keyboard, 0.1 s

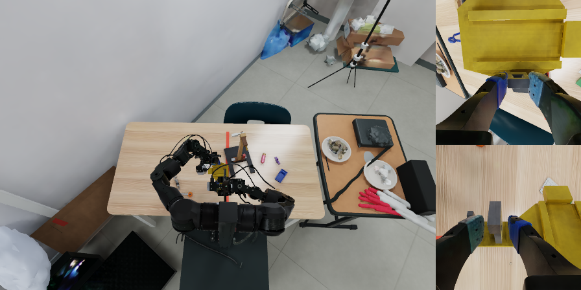R -12 1168 367, -50 83 26, 0 -30 95, 23. L -9 1144 481, 59 80 -12, -77 60 22, 20. Camera 1328, 0 89 46, 100 0 0

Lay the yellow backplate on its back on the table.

R> w1 x23 L> x20
